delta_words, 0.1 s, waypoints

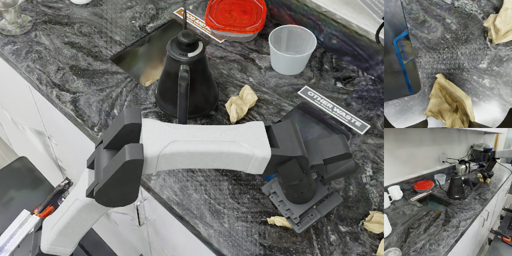R 181 814 441, 32 93 19, 52 0 -86, 59. Camera 841, 0 78 63, 100 0 0

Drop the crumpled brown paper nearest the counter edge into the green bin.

R left 17 up 53 away 5 tipleft 1 close 5
